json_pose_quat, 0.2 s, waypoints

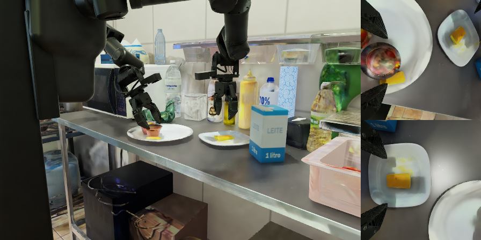R 485 -255 80, 0 -1 -100, 44 90 -1, 95. L 290 -56 41, 20 -46 -87, -92 -39 0, 95. Camera -396 -883 327, 69 69 -22, 71 -71 0
{"right": {"position": [0.485, -0.255, 0.080], "rotation": [0.000, 0.228, 0.974, -0.003], "gripper": 0.095}, "left": {"position": [0.290, -0.056, 0.041], "rotation": [0.141, 0.804, -0.536, 0.216], "gripper": 0.095}}

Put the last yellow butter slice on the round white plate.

{"right": {"position": [0.485, -0.255, 0.072], "rotation": [-0.001, 0.235, 0.972, -0.001], "gripper": 0.058}, "left": {"position": [0.287, -0.049, 0.051], "rotation": [0.141, 0.805, -0.534, 0.217], "gripper": 0.094}}
